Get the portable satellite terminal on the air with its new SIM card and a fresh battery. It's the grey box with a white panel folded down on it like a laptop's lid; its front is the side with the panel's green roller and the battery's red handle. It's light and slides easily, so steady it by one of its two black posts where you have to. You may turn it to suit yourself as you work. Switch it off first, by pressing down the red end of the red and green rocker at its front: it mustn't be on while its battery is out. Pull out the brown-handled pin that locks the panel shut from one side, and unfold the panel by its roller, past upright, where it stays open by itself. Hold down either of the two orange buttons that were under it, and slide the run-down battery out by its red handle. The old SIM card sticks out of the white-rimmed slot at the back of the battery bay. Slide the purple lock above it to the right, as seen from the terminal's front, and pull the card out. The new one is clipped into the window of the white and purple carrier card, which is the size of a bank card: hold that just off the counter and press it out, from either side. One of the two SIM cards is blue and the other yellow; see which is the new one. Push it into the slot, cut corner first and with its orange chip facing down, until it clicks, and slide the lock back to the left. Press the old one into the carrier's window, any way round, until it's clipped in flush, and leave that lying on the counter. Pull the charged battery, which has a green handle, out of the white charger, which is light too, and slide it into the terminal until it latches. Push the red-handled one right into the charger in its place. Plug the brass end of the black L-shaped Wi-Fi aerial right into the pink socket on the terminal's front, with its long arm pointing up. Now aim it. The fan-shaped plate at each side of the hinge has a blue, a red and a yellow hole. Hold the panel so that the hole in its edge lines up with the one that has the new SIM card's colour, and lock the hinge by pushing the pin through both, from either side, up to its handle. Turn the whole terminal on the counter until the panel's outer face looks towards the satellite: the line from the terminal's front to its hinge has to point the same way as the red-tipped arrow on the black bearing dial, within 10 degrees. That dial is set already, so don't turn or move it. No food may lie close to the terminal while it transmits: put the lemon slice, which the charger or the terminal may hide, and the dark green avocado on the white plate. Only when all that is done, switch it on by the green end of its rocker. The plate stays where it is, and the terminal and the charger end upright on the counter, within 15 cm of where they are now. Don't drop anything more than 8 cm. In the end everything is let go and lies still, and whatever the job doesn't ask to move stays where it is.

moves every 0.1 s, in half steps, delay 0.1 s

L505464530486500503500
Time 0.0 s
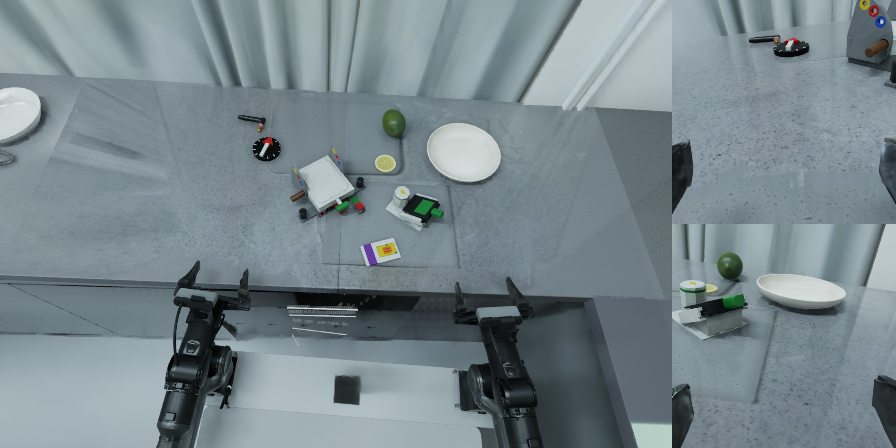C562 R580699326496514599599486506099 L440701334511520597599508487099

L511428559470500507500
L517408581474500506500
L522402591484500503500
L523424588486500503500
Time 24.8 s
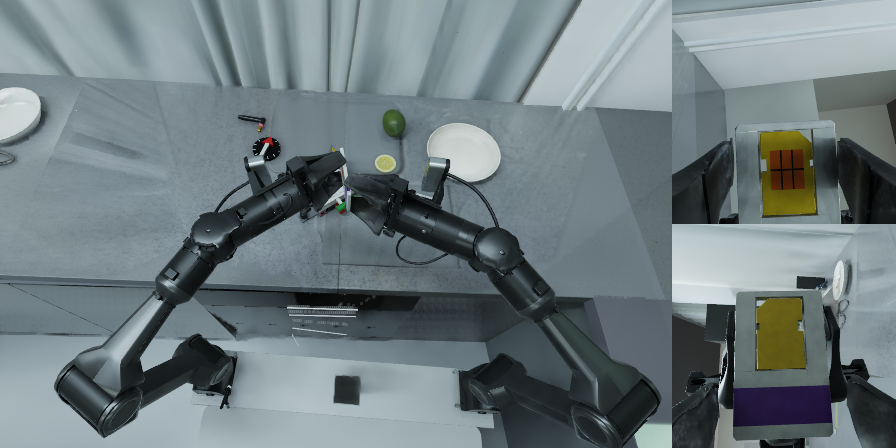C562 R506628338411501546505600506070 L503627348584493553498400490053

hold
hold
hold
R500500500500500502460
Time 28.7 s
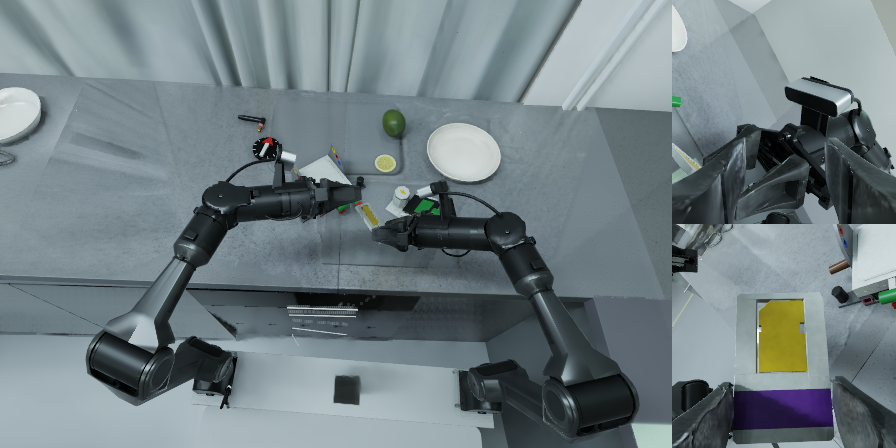C562 R523670341416548527554562558053 L511645346597516518523415453039

R532590497519478464490 L538566495526532522493
R532588497517478464490 L536572493524532520490
R534586497517480464490 L534574493524530520493
R524562498510488475490 L525548490517522513500
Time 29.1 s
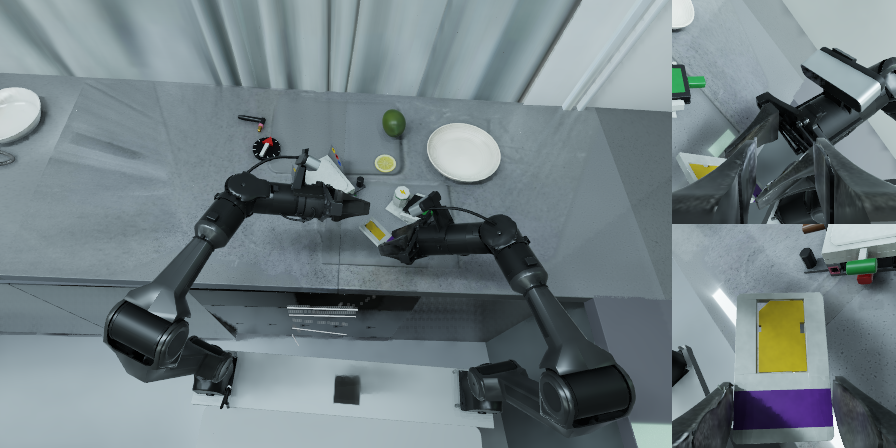C562 R528682340423560523556544570053 L515656347596528506526425440028

R522556498510490479490 L523546490517520511493
R520556498510488479490 L525552490517522511493
R520562496510488477490 L527560490517524511500
R522564496510488475490 L527566490517524513493
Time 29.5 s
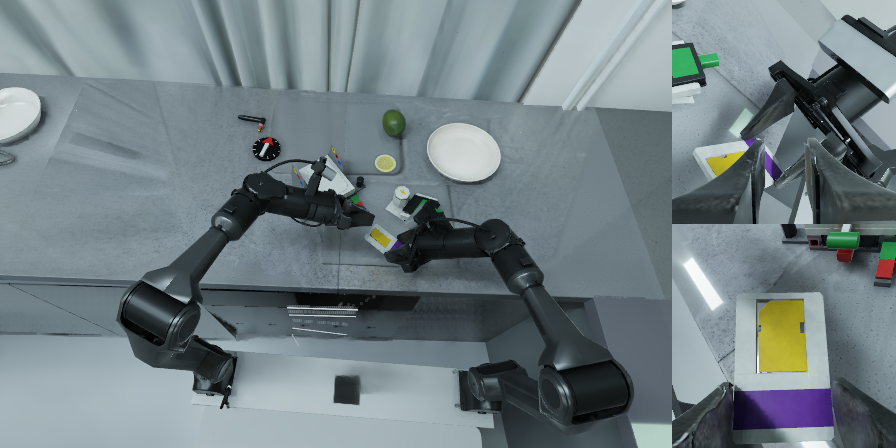C562 R532692341432569525555527579053 L519670347592539497525435429018

R524566496510488475490 L527568490519524512494
R524564496510488475490 L527566492519522512500
R522564496510488475490 L528568494519522512495
R522564496510488475490 L528566496519522514495
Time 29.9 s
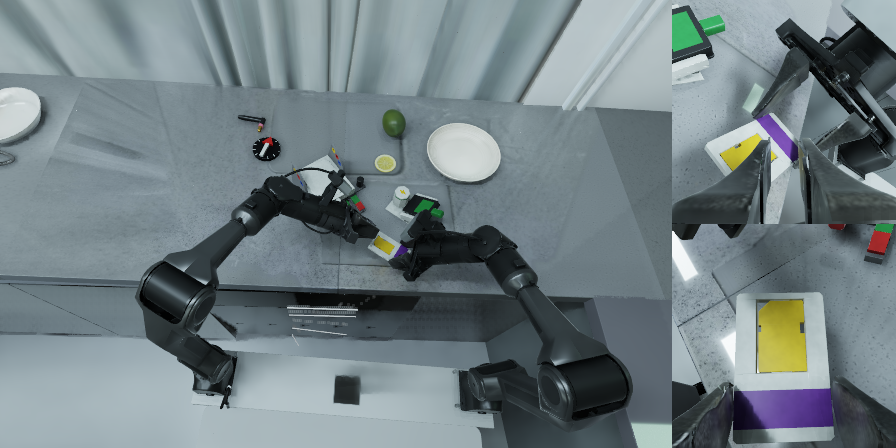C562 R536701342440575526552512585053 L523684347587548490522444420011

R522562496510488477490 L528558494519520512500
R518548495507492483490 L519534492515516507500
R511536493501496490490 L517524493512514505493
R507528493498498494490 L515518493512512503493
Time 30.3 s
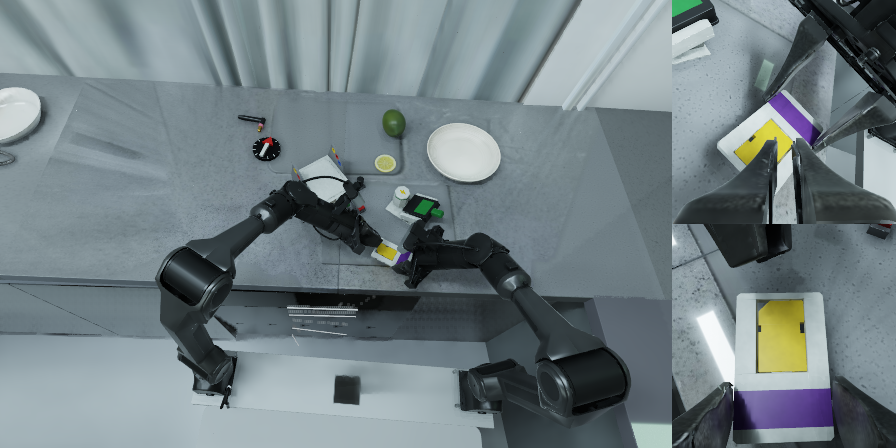C562 R539708342446579529548501588053 L526696348581556485518452414003

R505526492498498494490 L515518491510512503500
R505524492 L513514491510510503500
R503522492 L511506491508508501500
R503520492 L509500491508508501500
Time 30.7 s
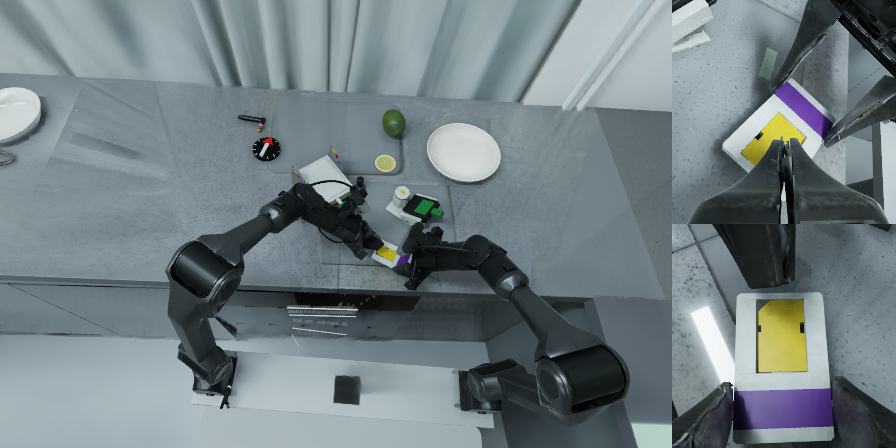C562 R539710342448580529547498588053 L527702348578560484515457411000

R503518490 L509496491506508499500
R503516490 L509496491506508499500
R501516490 L509496489506506499500
R501516492 L509494489506506499500
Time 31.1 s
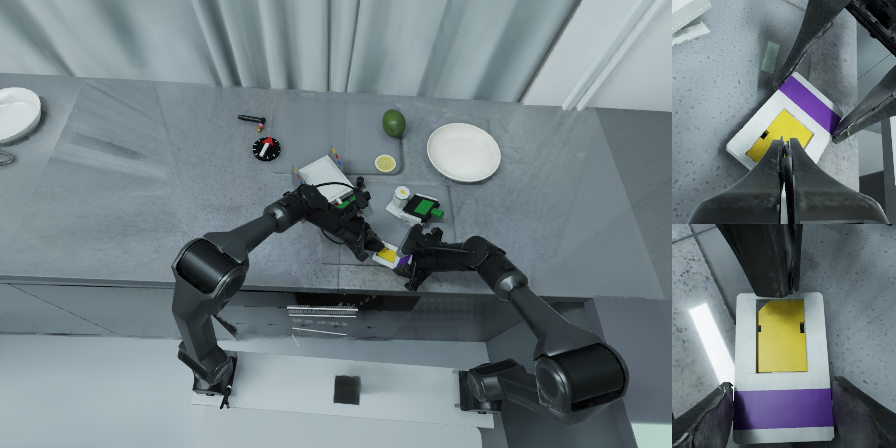C562 R539711342448580529546497589053 L528705348576562483513459410000

R501514492 L507488489504504498500
R501514490 L505484490
R501512490 L505480490
R501512490 L503478490
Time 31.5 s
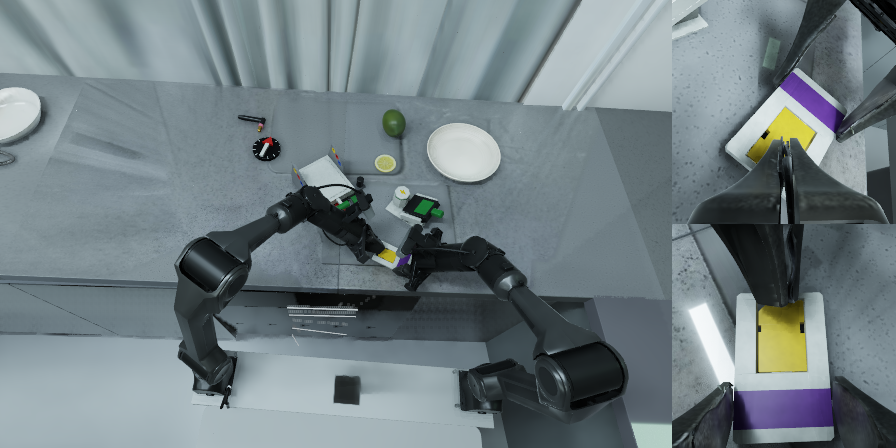C562 R539712342448580529546498589053 L529707348575563483513460409000

R501508492 L503478490
R502506496 L505480490
R500502498 L503480490
R500502498 L503482492
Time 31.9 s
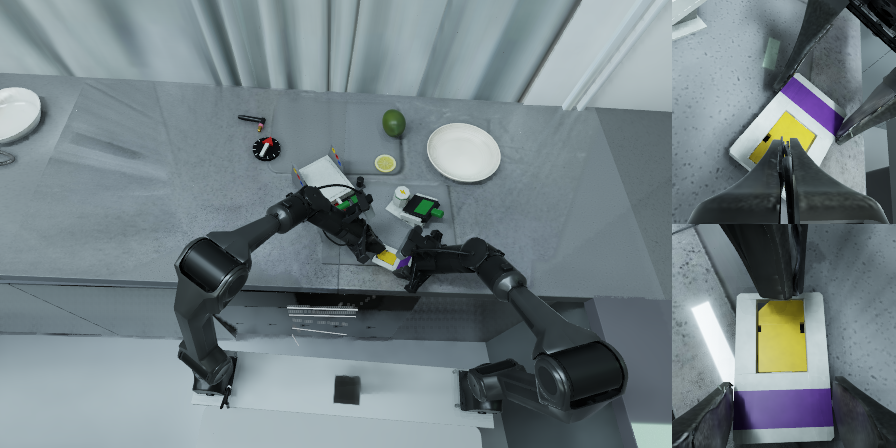C562 R539713342448581528546499589053 L529706348575563483512461409000

L502486496
L502492496
L500496496
L500498498
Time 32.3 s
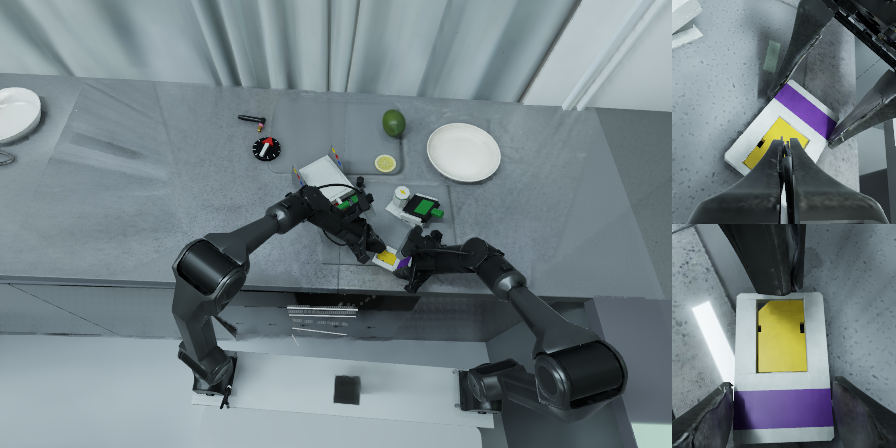C562 R539713341448581528546499589053 L529705347576563483511462408000

hold
hold
hold
hold
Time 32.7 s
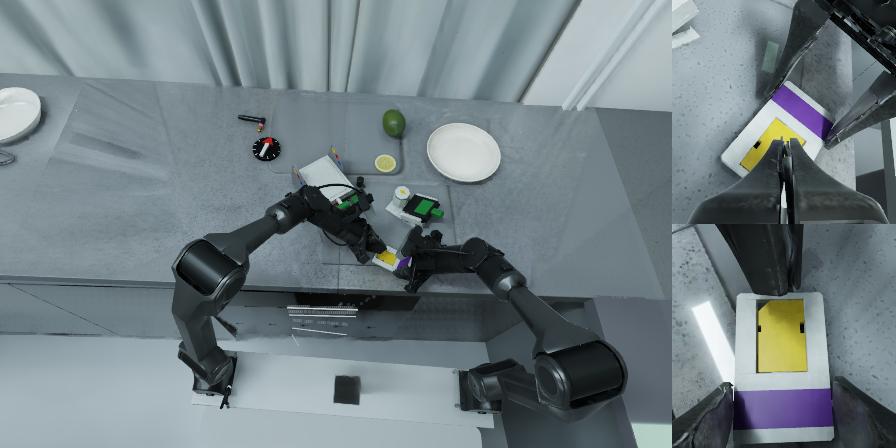C562 R539713341448581528546499589053 L529704347576562483511461409000

L508514497500500502500
L514524495500500504500
L514526497
L512532501500496504500
L510532503500496504500
L508532501
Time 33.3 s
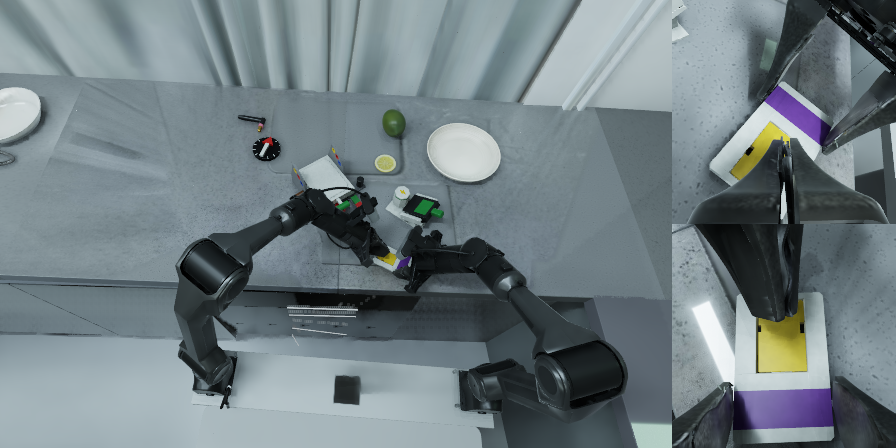C562 R539713341448581528546499589053 L531706345576563482510461409000

L504534502
L502534502
L500528504
L498528504
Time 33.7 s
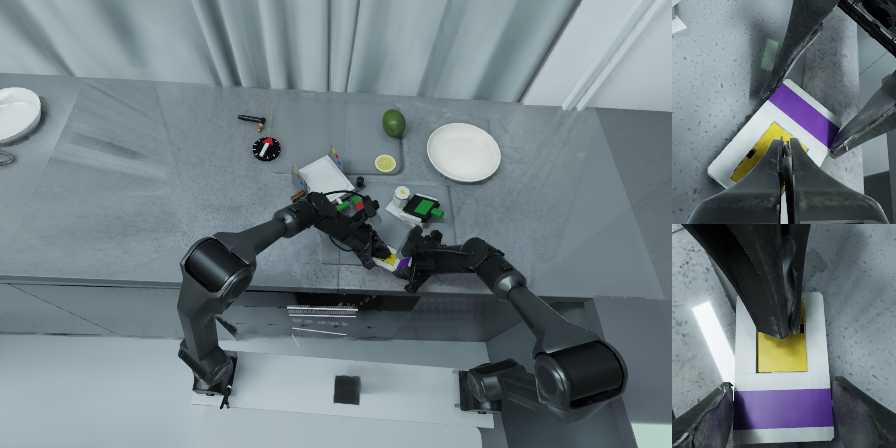C562 R539713341448581528546499589053 L532709345576563482511461409000

L498528502
L498526502
L498522502
L498518502
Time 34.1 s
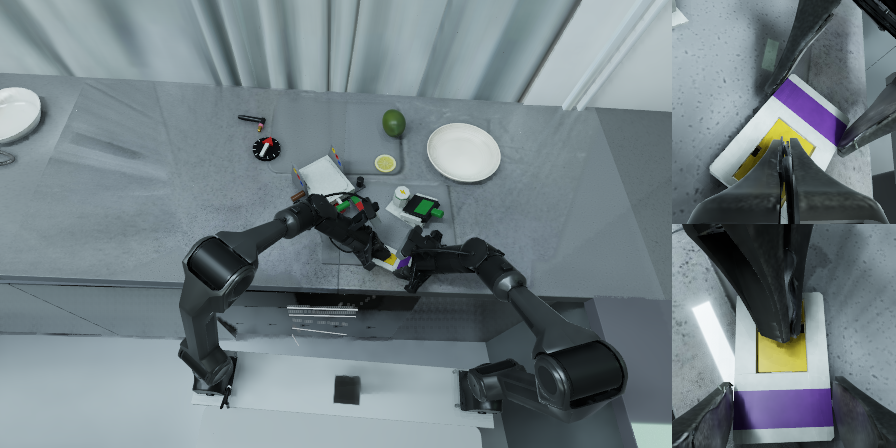C562 R540713341448581528546499589053 L533711346576563482511461409000

L496516500
L496516500
L498512500
L498510500
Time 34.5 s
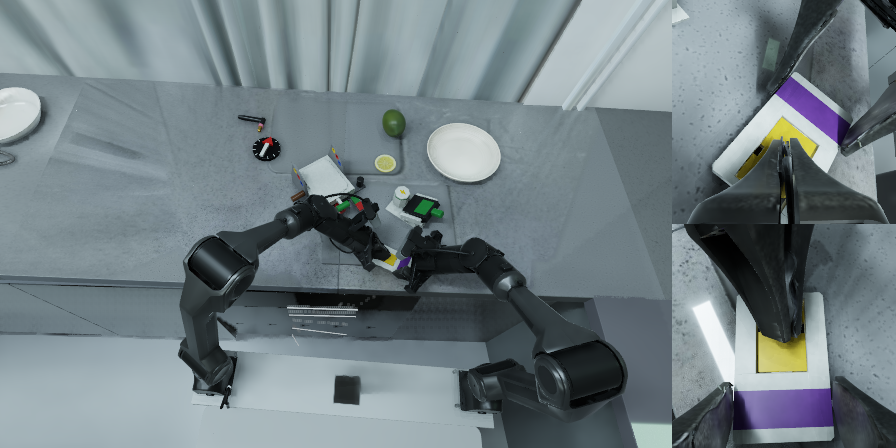C562 R540714341448581528546499589053 L532711346576563483512461409000

L498510500
L498508500
R500496502 L498506502
R500496502 L498506500
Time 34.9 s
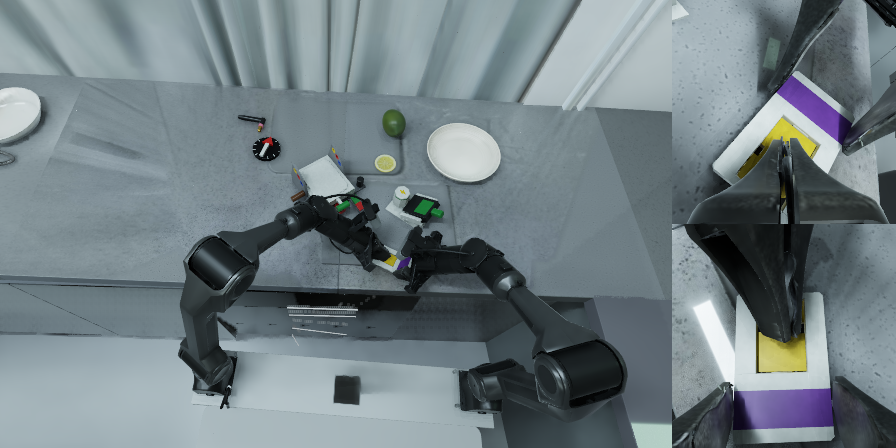C562 R540714341449581527546500589053 L532712346575563483512461409000

R500496502
R500496502
R500496502
R500496502
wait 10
L500488500
L498476500
R505488494 L500464500
